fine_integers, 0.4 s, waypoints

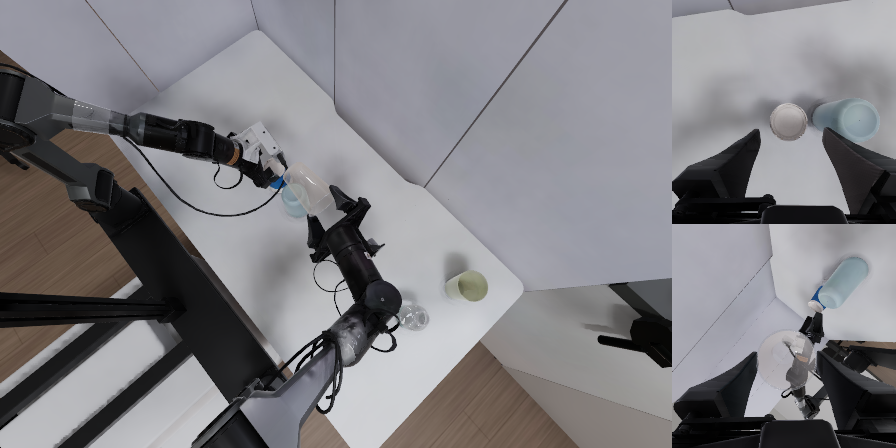R 350 -108 266, 28 90 -32, -76 1 -65, 74. L 340 115 125, 42 -7 -90, -12 -99 2, 78. Camera 232 -269 832, 19 20 -96, 74 -67 0
35010,-10804,26620,-16227,10175,3476,7410,34043,11548,12458,30134,-1788,6716,7786

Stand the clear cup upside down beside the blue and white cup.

35006,-10797,26617,-16225,10196,3471,7256,33473,9788,21531,27241,2105,3534,7930
